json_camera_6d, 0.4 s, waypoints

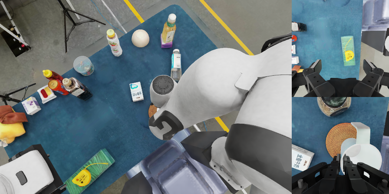R 71 41 847, 5 25 97, 61 76 -23, 6. L -243 199 439, 0 20 98, 59 79 -16, 85. Camera 985, 0 -21 -98
{"right": {"position": [0.071, 0.041, 0.847], "rotation": [0.787, -0.607, 0.112, 0.615, 0.756, -0.225], "gripper": 0.006}, "left": {"position": [-0.243, 0.199, 0.439], "rotation": [0.810, -0.575, 0.117, 0.587, 0.793, -0.163], "gripper": 0.085}}

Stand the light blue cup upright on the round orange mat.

{"right": {"position": [0.060, 0.044, 0.866], "rotation": [0.818, -0.563, 0.118, 0.574, 0.785, -0.234], "gripper": 0.000}, "left": {"position": [-0.243, 0.199, 0.439], "rotation": [0.810, -0.575, 0.117, 0.587, 0.793, -0.164], "gripper": 0.085}}
